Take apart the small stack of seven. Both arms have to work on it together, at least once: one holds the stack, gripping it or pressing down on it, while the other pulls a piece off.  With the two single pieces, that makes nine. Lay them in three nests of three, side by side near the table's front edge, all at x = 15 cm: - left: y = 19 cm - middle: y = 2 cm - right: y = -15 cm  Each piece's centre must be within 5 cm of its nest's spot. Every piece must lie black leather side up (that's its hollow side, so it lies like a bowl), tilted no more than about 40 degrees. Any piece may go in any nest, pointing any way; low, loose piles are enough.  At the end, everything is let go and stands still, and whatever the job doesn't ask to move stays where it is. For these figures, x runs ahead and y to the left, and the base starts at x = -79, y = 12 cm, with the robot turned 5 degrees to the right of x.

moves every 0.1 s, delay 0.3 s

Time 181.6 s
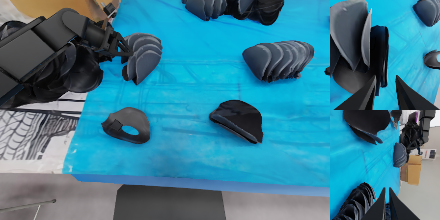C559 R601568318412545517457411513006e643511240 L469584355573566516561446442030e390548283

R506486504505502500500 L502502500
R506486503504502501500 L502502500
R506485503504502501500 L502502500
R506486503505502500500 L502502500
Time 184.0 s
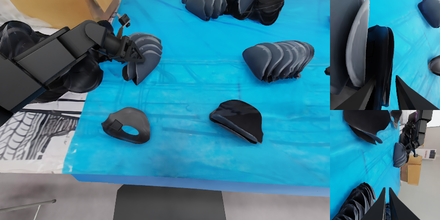C559 R601568318412545517457411513006e643511240 L478592357572567516563446444030e397553287

R506486503504502500500 L502503501
R506486504505502500500
R506485504505502501500 L500500500500500500469
R506485503505502501500 L500500500500500500469
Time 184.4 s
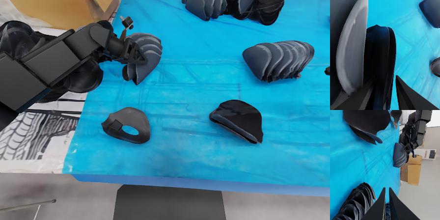C559 R601568318412545517457411513006e643511240 L480594358572567516563446444030e398554288

R506486503505502500500 L500500500500500500482
R506486503504502500500 L500501499499500501484
R506486503504502501500 L500501499499500501485
R507485504505502501500 L500501499499500501485
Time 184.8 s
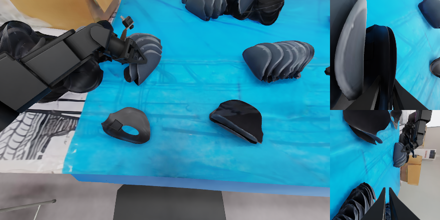C559 R601568318412545517457411513006e643511240 L480594358573567516562446444015e398554288

R506486504505502500500
R506486503504502500500
R506485503504502501500
R506485504505502501500
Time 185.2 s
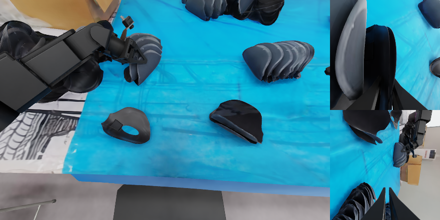C559 R601568318412545517457411513006e643511240 L480594358573567516562446444015e398554288

R506486504505502500500
R506486503505502500500
R506485503505502501500
R506485503504502501500
R507486503504502501500
R506486504505502500500
R506486504505502500500
R506486503504502501500
R506485503504502501500
R506486504505502500500 L501499498500500500490
R506486504505502500500 L503497498
R506485503504502501500 L506496494
R506485503504502501500 L508495491
R506486504505502500500 L512496485
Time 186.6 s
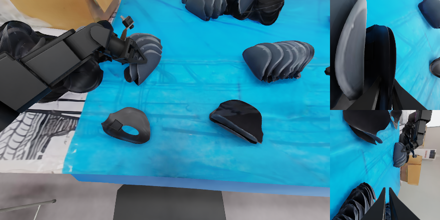C559 R601568318412545517457411513006e643511240 L480594358573567516562446444014e398554288

R506486504505502500500 L516497479
R506485503505502501500 L519497475
R506485503504502501500 L520497473
R506486503504502501500 L520497472501503499490
